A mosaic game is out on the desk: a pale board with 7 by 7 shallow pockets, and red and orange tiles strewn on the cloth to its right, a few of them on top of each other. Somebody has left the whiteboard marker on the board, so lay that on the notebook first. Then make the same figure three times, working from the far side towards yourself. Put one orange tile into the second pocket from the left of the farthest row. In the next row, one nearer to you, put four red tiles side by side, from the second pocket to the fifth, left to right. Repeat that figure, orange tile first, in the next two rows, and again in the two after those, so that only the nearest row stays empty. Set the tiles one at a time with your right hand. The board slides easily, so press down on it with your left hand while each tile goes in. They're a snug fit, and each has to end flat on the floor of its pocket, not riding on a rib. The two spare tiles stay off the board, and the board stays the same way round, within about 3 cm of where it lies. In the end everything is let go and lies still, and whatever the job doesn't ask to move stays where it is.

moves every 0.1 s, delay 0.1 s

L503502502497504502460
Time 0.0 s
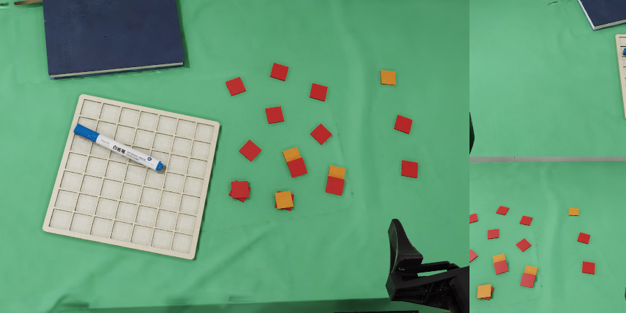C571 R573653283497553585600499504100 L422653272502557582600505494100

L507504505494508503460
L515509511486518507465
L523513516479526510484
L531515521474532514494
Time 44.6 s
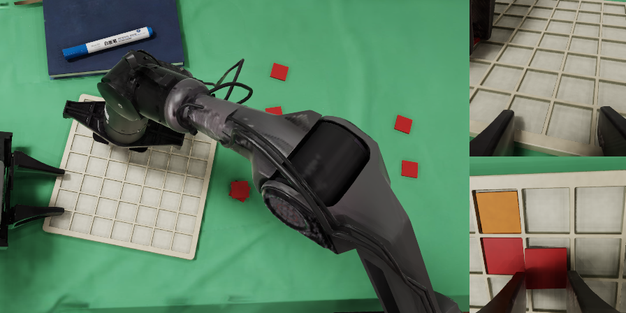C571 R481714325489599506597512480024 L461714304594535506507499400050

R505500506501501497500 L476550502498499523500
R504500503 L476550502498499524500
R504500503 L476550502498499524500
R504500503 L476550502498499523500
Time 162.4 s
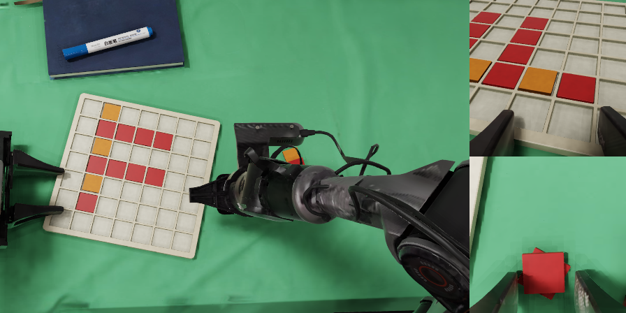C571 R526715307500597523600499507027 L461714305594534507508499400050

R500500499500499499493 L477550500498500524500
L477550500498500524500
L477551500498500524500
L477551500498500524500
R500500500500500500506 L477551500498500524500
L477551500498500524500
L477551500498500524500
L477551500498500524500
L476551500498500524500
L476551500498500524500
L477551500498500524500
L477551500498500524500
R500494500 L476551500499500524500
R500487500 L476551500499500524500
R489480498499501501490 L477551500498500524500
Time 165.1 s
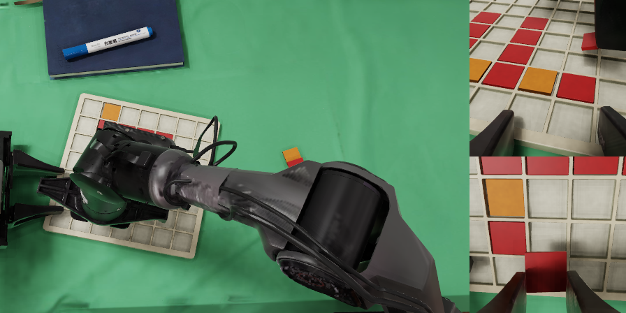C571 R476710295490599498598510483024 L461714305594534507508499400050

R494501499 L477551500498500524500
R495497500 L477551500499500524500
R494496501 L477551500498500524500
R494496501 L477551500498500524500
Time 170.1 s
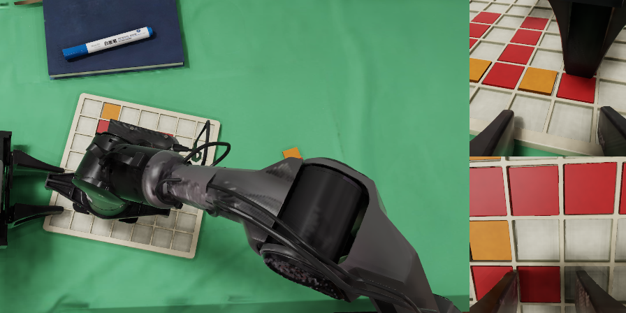C571 R478715301493600505598508481035 L461714305594534507508499400050

R496497495 L476551500498500524500
R496497496 L476551500498500524500
R496491497 L477551500498500524500
R495485498 L476551500498500524500
R504480499 L476551500498500524500
R511475501501501501500 L476551500498500524500
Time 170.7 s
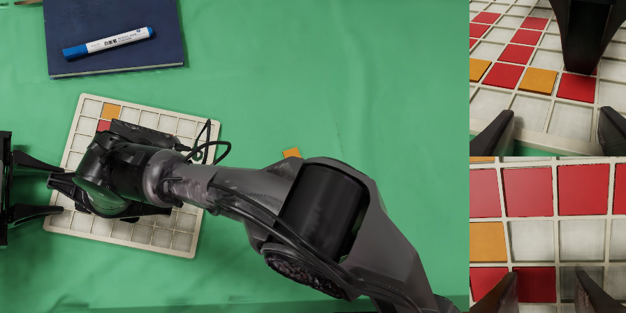C571 R479714300494600505598507480035 L461714305594534507508499400050

R532476505503505499500 L476551500498500524500
R552482507505508495500 L477551500498500524500
R568489510507512492500 L477551500498500524500
R573492513509515492500 L476551500498500524500
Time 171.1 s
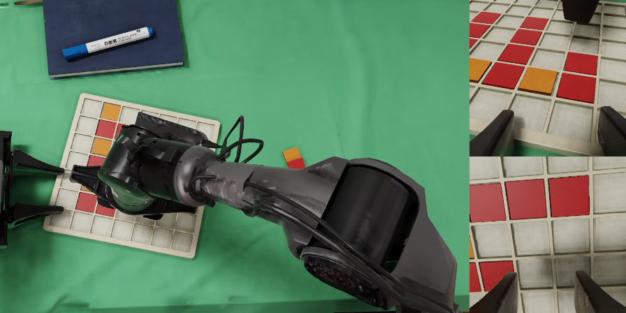C571 R490708301498600507597504475035 L461714305594534507508499400050

R572496513510515492500 L476551500499500524500
R569498514510514493500 L477551500498500524500
R557502512508510495500 L477551500498500524500
R547505510507507497500 L477551500499500524500
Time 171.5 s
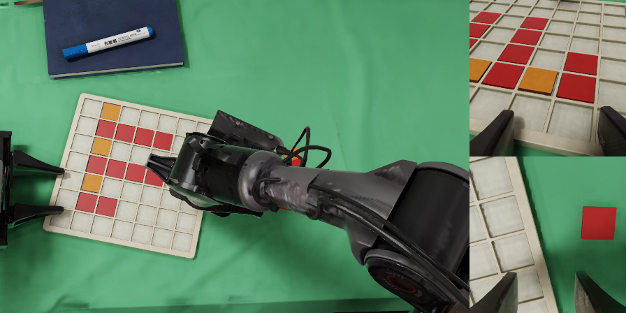C571 R518708306512598516591496458035 L461714305594534507508499400050

R526508506505503500500 L477551500498500524500
R511510503503501501500 L476551500498500524500
R500506502502500502500 L477551500498500524500
R497503502 L477551500498500524500
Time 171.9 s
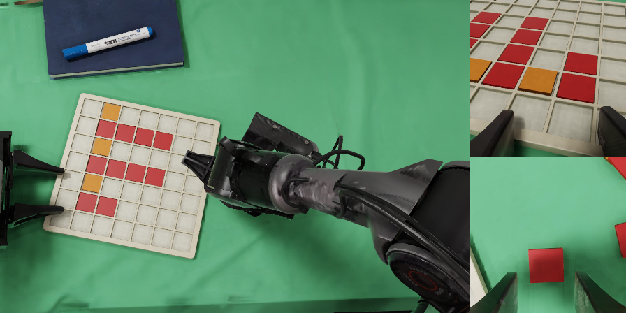C571 R525710307513597519589497455035 L461714305594534507508499400050

R498502501 L477551500498500524500
L476551500499500524500
L476551500498500524500
L477551500498500524500
L477551500498500524500
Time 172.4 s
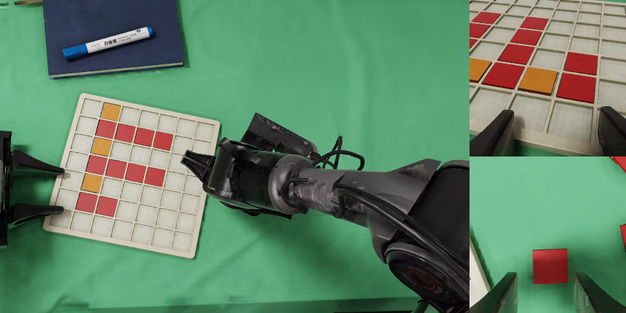C571 R524711307512597520589498454035 L461714305594534507508499400050

L477551500498500524500
L477551500498500524500
L477550500498500524500
R501508497 L477551500499500524500
R501515495 L477551500498500524500
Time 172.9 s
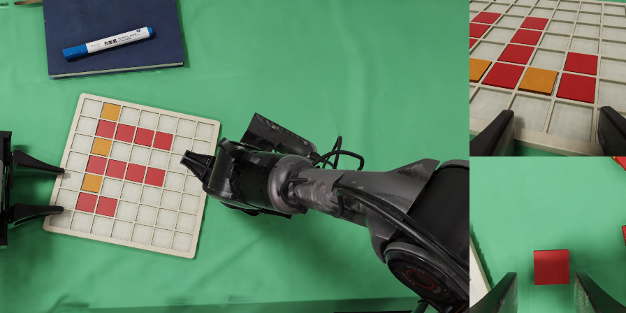C571 R524711307512597520589498455035 L461714305594534507508499400050

R500516495 L477551500498500524500
R499514497 L477551500498500524500
R499508498 L477551500498500524500
R499504498 L477551500498500524500
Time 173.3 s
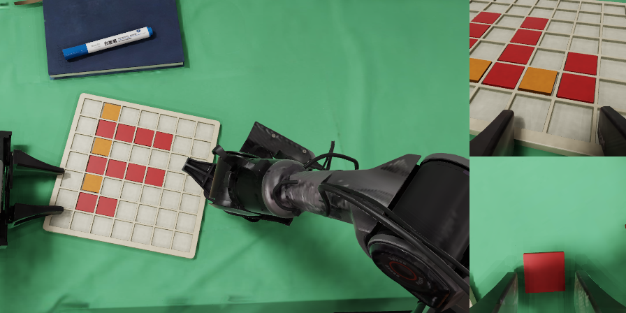C571 R525716306513597520589498454035 L461714305594534507508499400050

R500501497 L477551500498500524500
R501501497 L477551500498500524500
R501501497500499500485 L477551500498500524500
R501501497500499500485 L477551500498500524500
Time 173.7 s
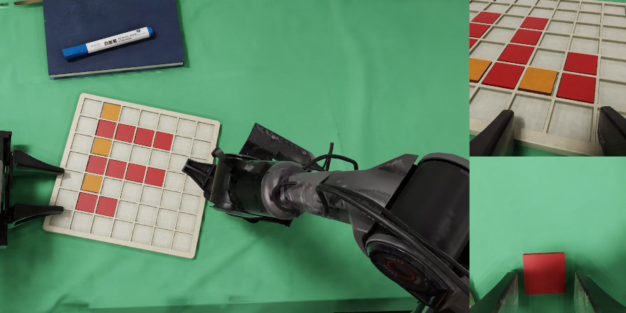C571 R525716306512597520589499454031 L461714305594534507508499400050

R502501496499499499493 L476551500498500524500
R502501496 L476551500498500524500
R502501496 L477551500498500524500
R502501496 L477551500498500524500
R502501497499500499506 L477551500498500524500
R502500497 L476551500498500524500
R502500497 L476551500498500524500
R502500498 L477551500499500524500
R502501498 L477551500499500524500
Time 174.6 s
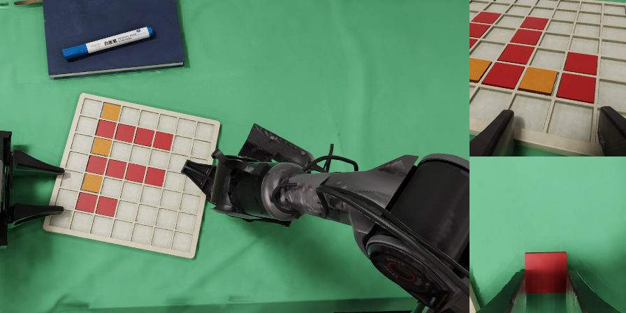C571 R525716306512597521589499455024 L461714305594534507508499400050

L477551500498500524500
L477551500498500524500
L477551500498500524500
L477551500498500524500
R501493500 L476551500498500524500
R500487500 L476551500498500524500
R488480498500499501490 L477551500498500524500
R472473500500497504490 L477551500498500524500
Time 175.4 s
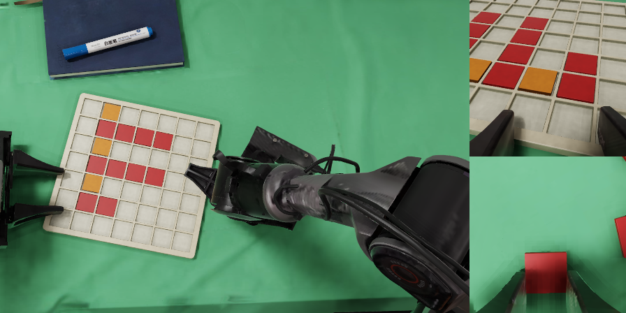C571 R527715304514597518589495455024 L461714305594534507508499400050

R445473499498492509504 L476551500499500524500
R426475497496488514500 L476551500498500524500
R414481494494484516500 L477551500498500524500
R412488491492483517500 L477551500498500524500
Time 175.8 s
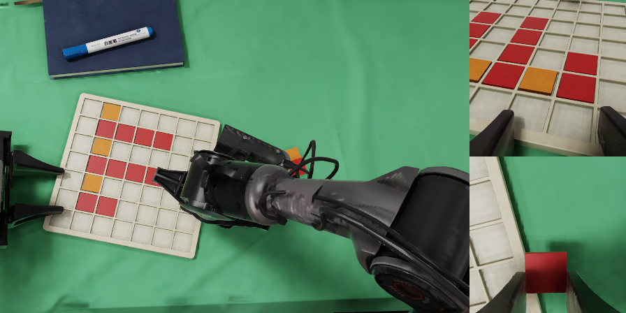C571 R512709300507599514593499463024 L461714305594534507508499400050

R419494492493485515500 L477551500498500524500
R426497493494487513500 L476551500499500524500
R443500497497492509500 L476551500499500524500
R456502500500495506500 L477551500498500524500
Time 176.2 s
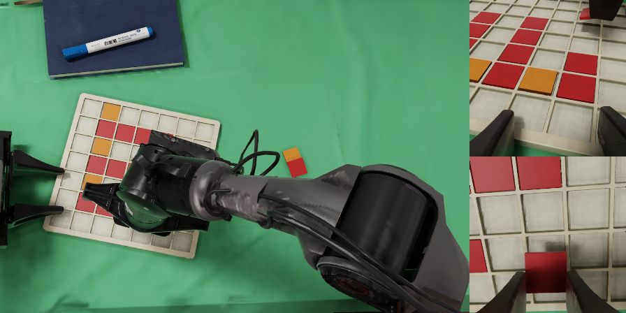C571 R489710295493600503597507478024 L461714305594534507508499400050

R471504505501498505500 L477551500498500524500
R479504509502500504500 L477551500498500524500
R486502512503500504500 L477551500498500524500
R490502513503500504500 L476551500498500524500
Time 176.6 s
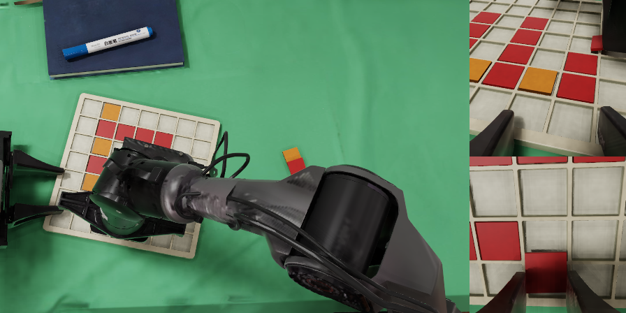C571 R483713293493600500598507481024 L461714305594534507508499400050

R495501513503500504500 L476551500498500524500
R500501513503501504500 L477551500498500524500
R505501513503501503500 L477551500498500524500
R509502513503501501500 L476551500499500524500
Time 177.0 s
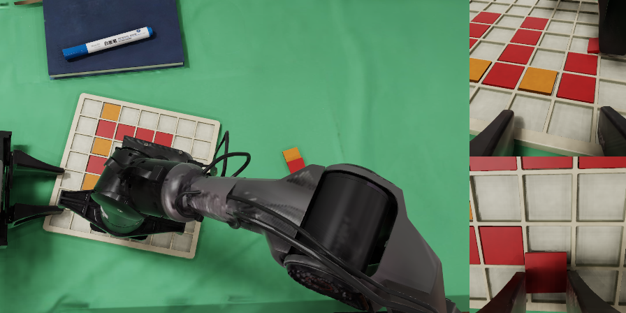C571 R483714294490600501598510482024 L461714305594534507508499400050

R508501515504501498500 L476552500498500524500
R505501516505500496500 L476551500498500524500
R505501515505500496500 L476551500498500524500
R504501513503501497500 L476551500499500524500
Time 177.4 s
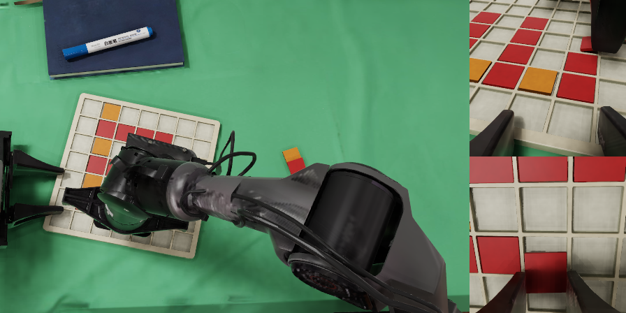C571 R484714295491599504598510482024 L461714305594534507508499400050

R504500510502501498500 L476551500498500524500
R504500510 L476551500498500524500
R504500510 L476551500498500524500
R504500510 L476551500498500524500
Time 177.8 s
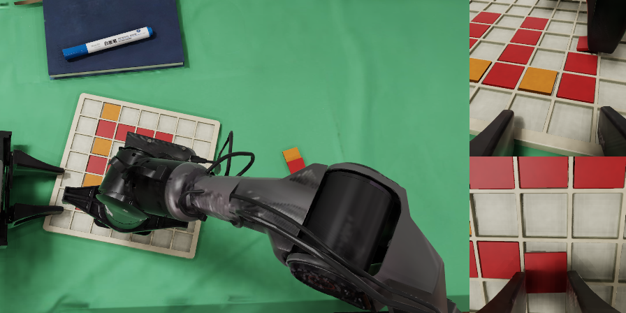C571 R484714296491600505598509483024 L461714305594534507508499400050

R503500509 L476551500498500524500
R503500507 L477551500498500524500
R503500505 L476551500498500524500
R502500503 L476552500499500524500
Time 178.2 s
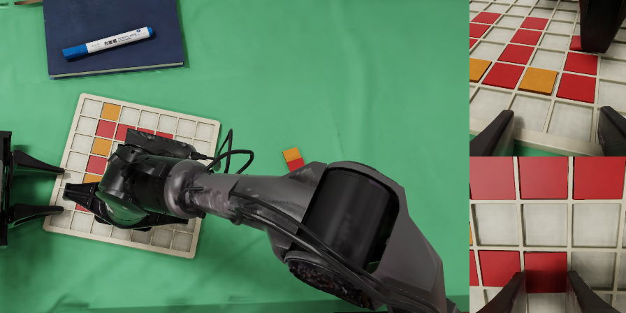C571 R484714297492600506598509483024 L461714305594534507508499400050

R502500503 L476551500498500524500
R502500503 L476551500498500524500
R502500502 L476552500498500524500
R502500502 L476551500498500524500
R502500502500500499514 L476551500499500524500
R502500502500500499511 L477551500498500524500
R501500502500500500505 L477551500499500524500
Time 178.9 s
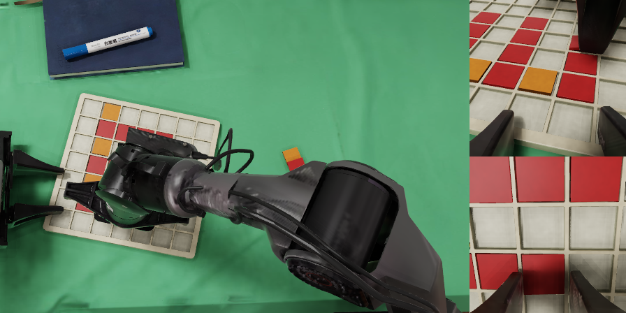C571 R485715298493600505598507482032 L461714305594534507508499400050

R497498500 L477551500498500524500
R496498500 L477551500498500524500
R497498500 L477551500498500524500
R496492500 L477551500498500524500
R495486500 L477551500498500524500
R506481501501500501500 L477551500498500524500
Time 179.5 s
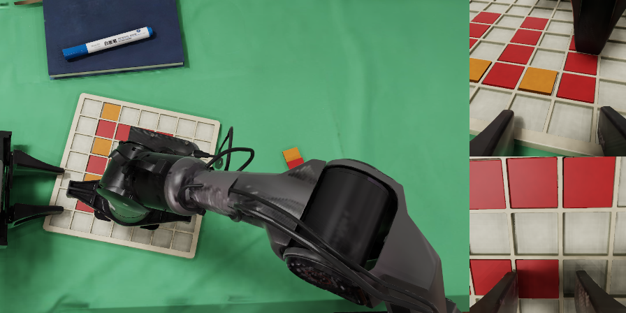C571 R485714298494600505598506482035 L461714305594534507508499400050

R517476502 L477551500498500524500
R543478503503501499500 L477551500498500524500
R560482503506500498500 L476551500498500524500
R571488504508500497500 L477551500498500524500
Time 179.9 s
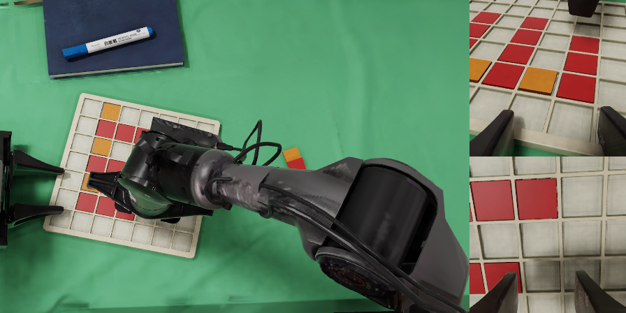C571 R496709300498600506598503479035 L461714305594534507508499400050

R573491506510501497500 L477551500498500524500
R572495508511501498500 L477551500498500524500
R571497509511501498500 L477551500498500524500
R561501507509500500500 L477550500499500524500
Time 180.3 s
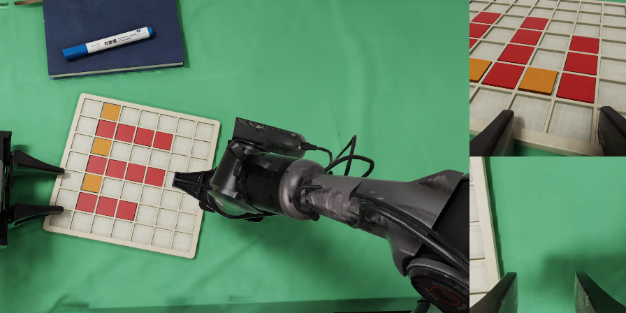C571 R525707302508599514597496477035 L461714305594534507508499400050

R551503506508500501500 L477550500498500524500
R526508503506499503500 L477550500498500524500
R506512501504498505500 L477550500498500524500
R493508501503498506500 L477550500498500524500
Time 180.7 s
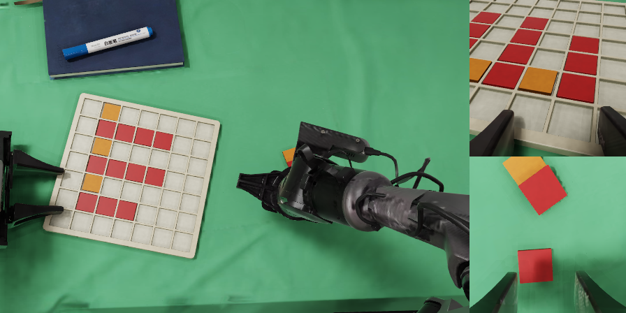C571 R544709304512597520597493475035 L461714305594534507508499400050

R489504501502498505500 L477550500498500524500
R489501501502498504500 L477550500498500524500
R490501500501499504500 L477551500498500524500
R490500499501499504500 L477551500498500524500
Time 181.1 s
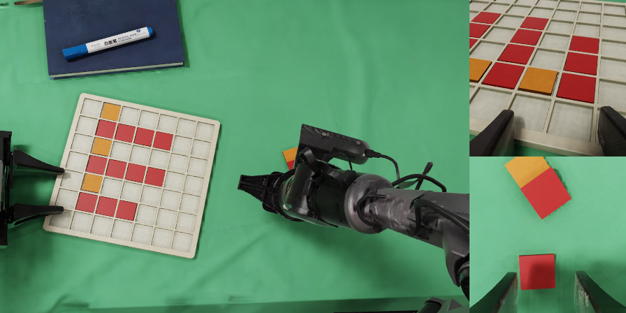C571 R544711304510597522597495476035 L461714305594534507508499400050

R490500499501498504500 L477550500498500524500
R492500499500499503500 L477550500499500524500
R494500499 L477550500498500524500
R496500499 L477551500498500524500
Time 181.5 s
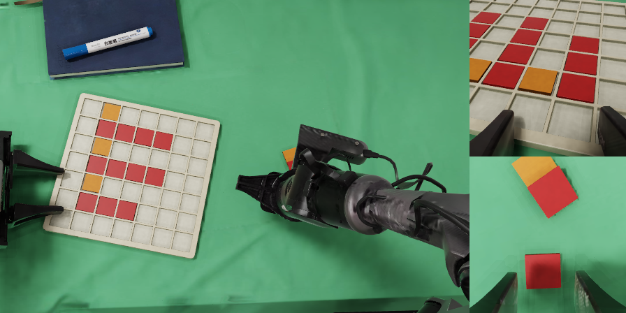C571 R543711304508597522597497477035 L461714305594534507508499400050

R497500500 L477551500498500524500
R499500500 L477551500498500524500
L477551500498500524500
L477551500498500524500
R499507498 L477551500498500524500
R498514495500498500500 L477551500498500524500
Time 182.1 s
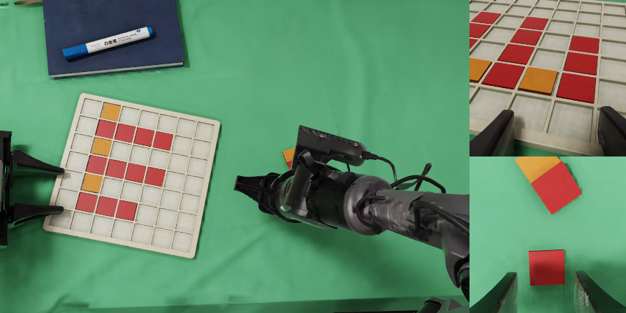C571 R542711304507597522597498476035 L461714305594534507508499400050

R499515496 L477551500498500524500
R501512497 L477551500498500524500
R501507499 L477550500498500524500
R502505500 L477550500498500524500
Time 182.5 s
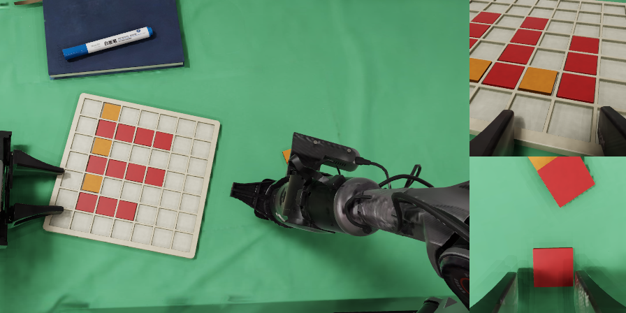C571 R541715303506597522598499478035 L461714305594534507508499400050

R503503499 L477551500498500524500
R504502498 L477551500498500524500
R504502497 L477550500498500524500
R505502496 L477550500498500524500
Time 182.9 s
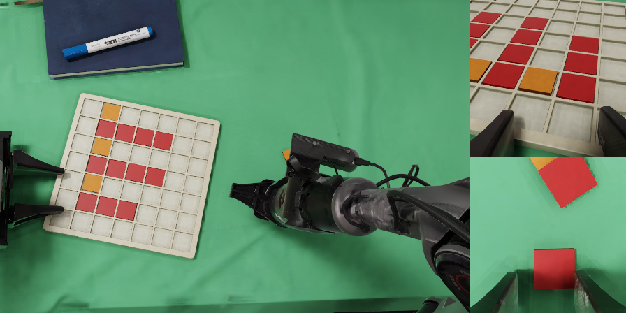C571 R541716303506597522598499478035 L461714305594534507508499400050

R504502497500500499485 L477551500498500524500
R504502497500500499485 L477551500498500524500
R503501497500500499492 L477551500498500524500
R501501497 L477551500498500524500
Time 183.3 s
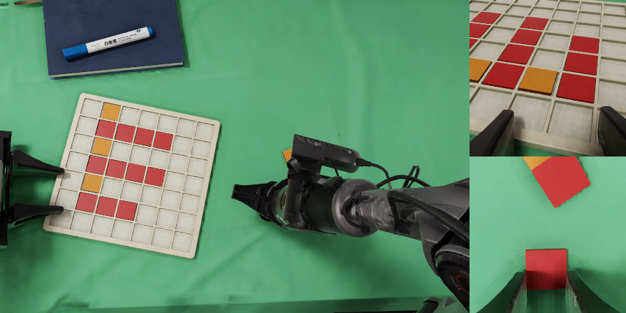C571 R542716303507597523598498478024 L461714305594534507508499400050

R501502497 L477551500498500524500
R501501498 L477551500498500524500
R501501498500500500506 L477551500498500524500
R501502498 L477551500498500524500
